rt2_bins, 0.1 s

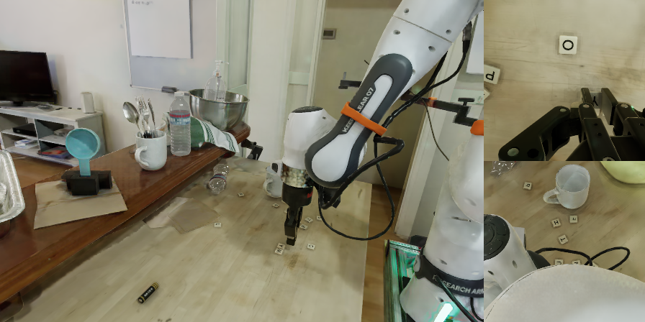R 339 -28 34, -1 0 -100, -6 100 0, 17. Camera 223 634 518, 35 -86 -38, -92 -39 5

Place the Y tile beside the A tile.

0 128 128 126 128 128 128 255
